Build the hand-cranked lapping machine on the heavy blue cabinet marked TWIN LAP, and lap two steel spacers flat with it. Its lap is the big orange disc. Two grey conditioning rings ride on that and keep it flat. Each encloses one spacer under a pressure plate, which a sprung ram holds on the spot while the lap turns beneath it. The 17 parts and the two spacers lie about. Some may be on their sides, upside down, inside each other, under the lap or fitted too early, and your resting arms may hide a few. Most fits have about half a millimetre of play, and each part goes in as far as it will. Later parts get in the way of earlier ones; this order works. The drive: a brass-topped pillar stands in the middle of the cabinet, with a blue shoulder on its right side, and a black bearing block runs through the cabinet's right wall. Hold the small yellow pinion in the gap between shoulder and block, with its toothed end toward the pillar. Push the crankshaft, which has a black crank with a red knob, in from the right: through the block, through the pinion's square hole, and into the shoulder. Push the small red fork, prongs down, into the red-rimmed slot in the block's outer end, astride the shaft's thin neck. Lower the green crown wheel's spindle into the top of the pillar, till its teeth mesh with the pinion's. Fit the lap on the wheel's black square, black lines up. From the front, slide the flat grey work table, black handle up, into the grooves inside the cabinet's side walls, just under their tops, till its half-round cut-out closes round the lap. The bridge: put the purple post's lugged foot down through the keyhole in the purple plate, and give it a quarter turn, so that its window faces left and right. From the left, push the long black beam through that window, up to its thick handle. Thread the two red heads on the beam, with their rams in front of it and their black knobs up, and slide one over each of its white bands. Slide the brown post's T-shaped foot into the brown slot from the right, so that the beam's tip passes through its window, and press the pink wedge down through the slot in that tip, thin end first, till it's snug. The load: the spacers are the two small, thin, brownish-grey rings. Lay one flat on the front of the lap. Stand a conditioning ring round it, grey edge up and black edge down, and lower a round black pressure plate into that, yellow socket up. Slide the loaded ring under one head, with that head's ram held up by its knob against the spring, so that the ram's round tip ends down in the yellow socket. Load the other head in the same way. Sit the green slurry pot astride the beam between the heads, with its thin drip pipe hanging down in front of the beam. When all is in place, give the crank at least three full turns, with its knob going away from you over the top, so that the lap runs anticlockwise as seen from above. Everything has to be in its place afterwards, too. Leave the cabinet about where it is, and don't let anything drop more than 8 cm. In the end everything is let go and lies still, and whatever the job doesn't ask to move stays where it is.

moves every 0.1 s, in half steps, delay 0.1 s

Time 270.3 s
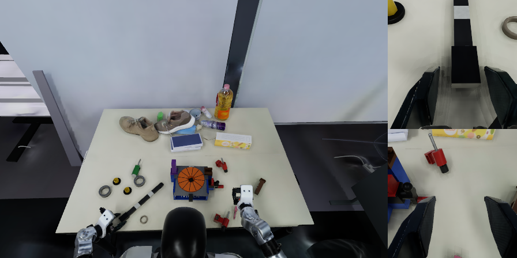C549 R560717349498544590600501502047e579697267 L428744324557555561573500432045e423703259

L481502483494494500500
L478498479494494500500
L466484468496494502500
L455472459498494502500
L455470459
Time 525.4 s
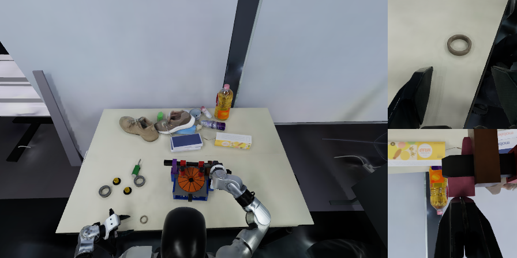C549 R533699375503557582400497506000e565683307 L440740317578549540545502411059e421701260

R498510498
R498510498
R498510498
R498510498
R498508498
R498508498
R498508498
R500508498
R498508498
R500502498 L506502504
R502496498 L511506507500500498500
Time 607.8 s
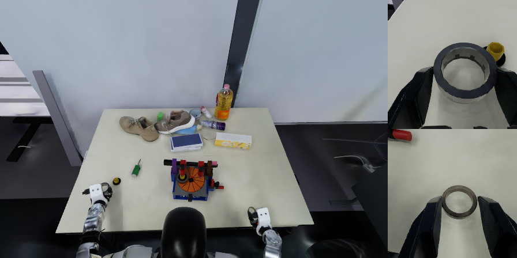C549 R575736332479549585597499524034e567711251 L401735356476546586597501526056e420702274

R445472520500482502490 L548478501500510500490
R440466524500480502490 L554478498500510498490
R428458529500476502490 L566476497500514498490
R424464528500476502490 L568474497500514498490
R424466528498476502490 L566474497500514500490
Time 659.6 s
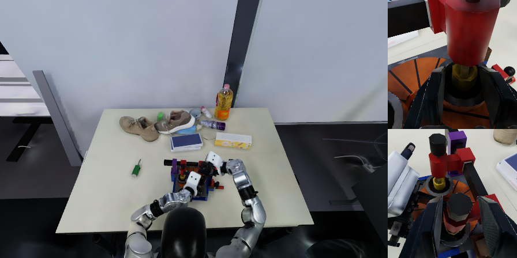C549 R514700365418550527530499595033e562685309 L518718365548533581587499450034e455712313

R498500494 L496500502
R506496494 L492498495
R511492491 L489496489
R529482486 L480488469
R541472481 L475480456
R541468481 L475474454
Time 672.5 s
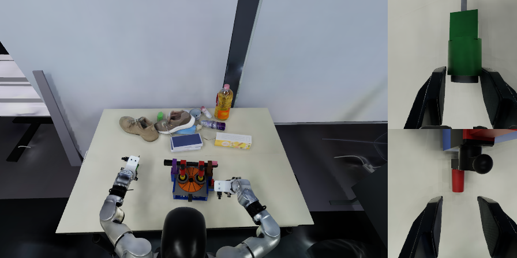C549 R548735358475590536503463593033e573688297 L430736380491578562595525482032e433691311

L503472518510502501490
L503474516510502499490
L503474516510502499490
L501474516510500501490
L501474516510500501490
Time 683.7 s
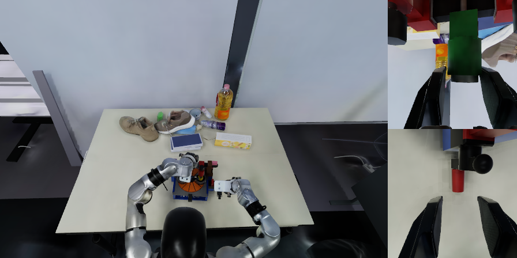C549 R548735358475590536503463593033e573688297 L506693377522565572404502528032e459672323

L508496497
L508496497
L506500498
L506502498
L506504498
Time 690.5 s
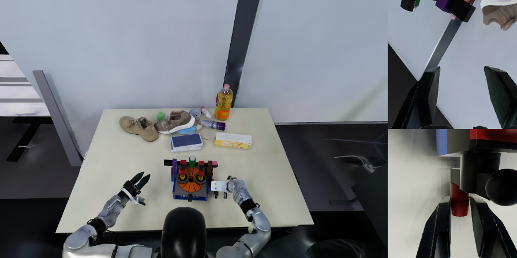C549 R545746363475590536503463593017e568694302 L456698357561499579431549554044e418676282

R500496500500500500495
R500496500500500500506
R502496502
R502496500
R502496502
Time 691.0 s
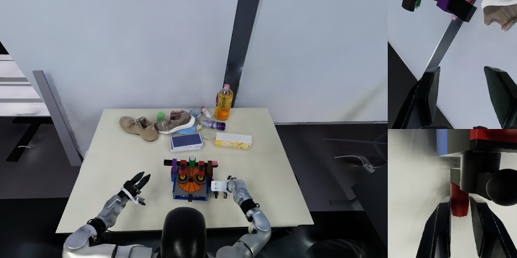C549 R545746363475590536503463593017e568694302 L457698357562499579432549554044e418676282

hold
hold
hold
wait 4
R502500494
R501502488
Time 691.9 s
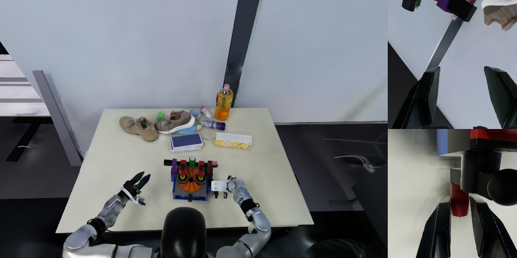C549 R545746363475590536503464593017e568694302 L457698357562499579432549554044e418676282

R498504478
R498508472
R496504470
R498498470
R498492472
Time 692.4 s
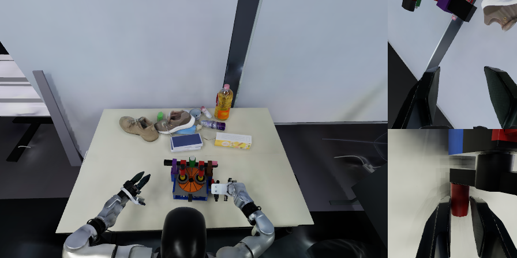C549 R546745360475589538502461592017e570693299 L457698357562499579432549554044e418676282

R498486476
R499478482
R499474486
R499468492
R500464496
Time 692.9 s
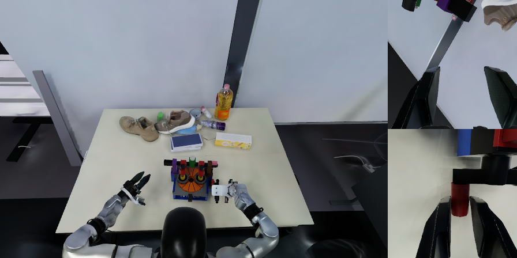C549 R545741356475590537502463593017e572691296 L457698357562499579432549554044e418676282

R500464504
R501464508
R501464514
R501464518
R502470522
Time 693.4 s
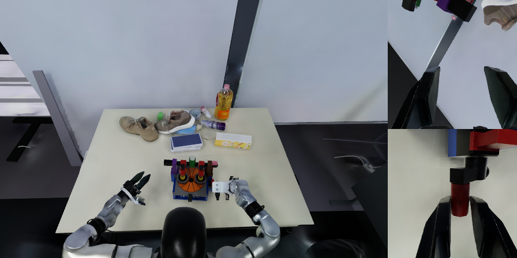C549 R545734357476590536502464593017e572688297 L457698357562499579432549554044e418676282

R502472524
R502476528
R502482532
R501484536508500499500
R501488536506500500500
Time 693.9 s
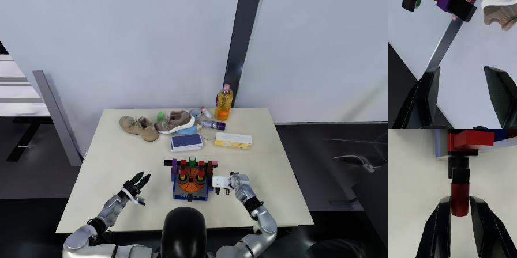C549 R546732360475591533503466594017e570687300 L457698357562499579432549554044e418676282

R502490534
R500492532
R502496530506500500500
R500498530508500499500
R502506528508500499500
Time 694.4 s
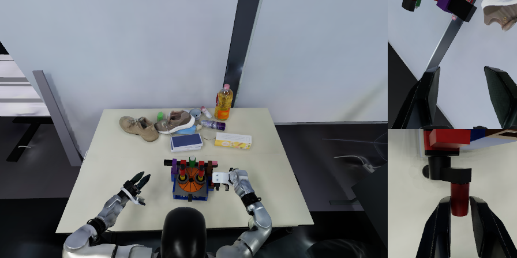C549 R546732366475591533503467594017e567688305 L457698357562499579432549554044e418676282

R500512526508500499500
R498518522506500500500
R499524518
R501528512
R500532506
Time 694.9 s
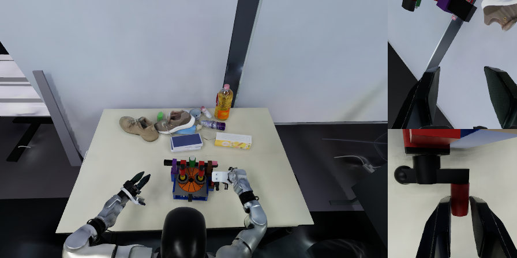C549 R546736369475590535503465594017e564690307 L457698357562499579432549554044e418676282

R500534498
R500536494
R499536488
R499536484
R498532478
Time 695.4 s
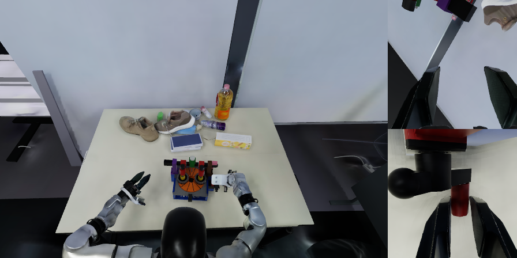C549 R546742369475590537503463593017e564693306 L457698357562499579432549554044e418676282

R498530474
R498524470
R498520466
R497514464
R495512462
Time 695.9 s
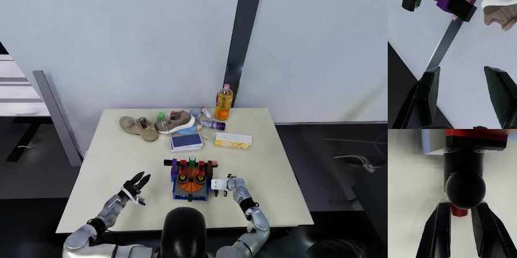C549 R546745365476589539503461592017e567694302 L457698357562499579432549554044e418676282

R500508466
R498506468
R498502470
R498498470
R498490474
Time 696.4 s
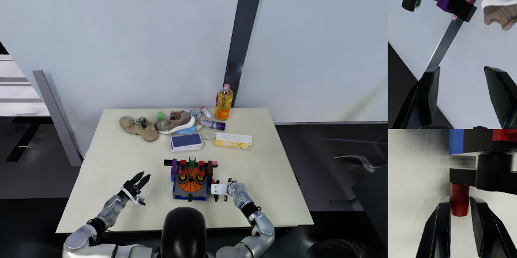C549 R546745360476589539502461592017e570694298 L457698357562499579432549554044e418676282

R498484476e511498483
R499478482e509498485
R499472488
R499468492
R500466498
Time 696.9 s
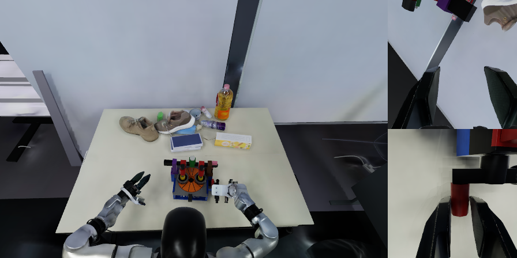C549 R545741356476590537503463593017e572692296 L457698357562499579432549554044e418676282

R500464504
R501462510
R501462514
R501464518
R502470522
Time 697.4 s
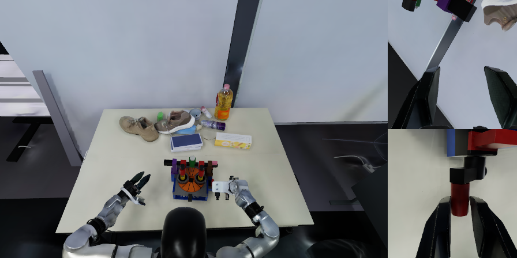C549 R546734357476590536502464593017e572689297 L457698357562499579432549554044e418676282

R502474524
R502478530
R500482532
R501486536506500502500
R500490534
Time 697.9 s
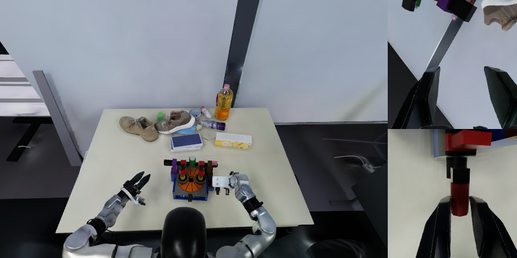C549 R546732361475591534504466594017e570689300 L457698357562499579432549554044e418676282

R502490534
R500492532
R500496530506498500500
R500500530508500499500
R500506528508500499500
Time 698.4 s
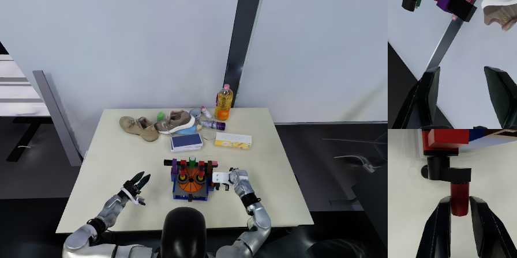C549 R546732366475591533503467594017e566689305 L457698357562499579432549554044e418676282

R500512526508500499500
R499508518506500500500
R499508512
R499508510
R499512510
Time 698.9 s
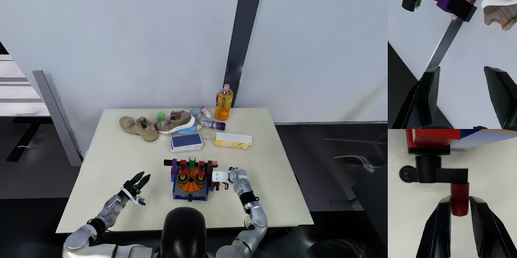C549 R546735369475590534504465594017e564690306 L457698357562499579432549554044e418676282

R499516508
R498516506
R500516504
R498512502
R498508502
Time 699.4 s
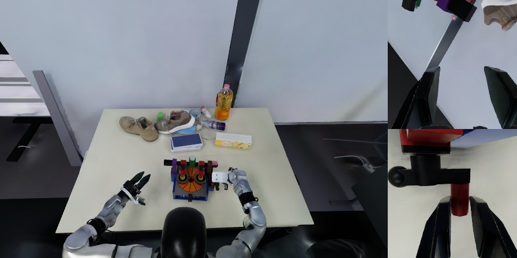C549 R546737370475590536504464593017e564692307 L457698357562499579432549554044e418676282

R498506502
R498506502
R498506502
R498506500
R498504500
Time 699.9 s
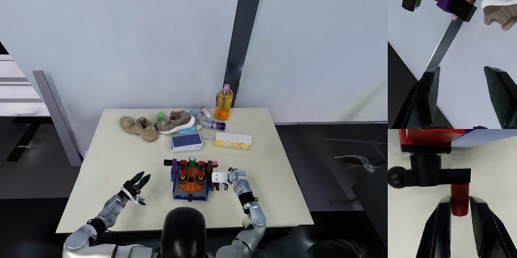C549 R546738370475590536504464593017e564692307 L457698357562499579432549554044e418676282

R498504500
R498504500
R498504500
R498504502
R498504502
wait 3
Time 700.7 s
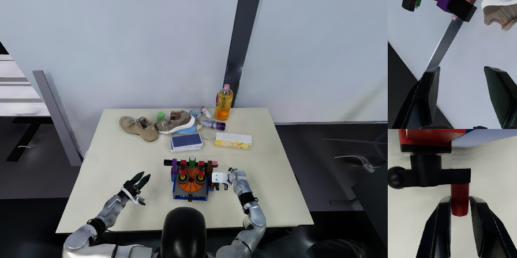C549 R546738370475590536504464593017e564692307 L457698357562499579432549554044e418676282

hold
hold
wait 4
R500506500
R500512500
R500524494
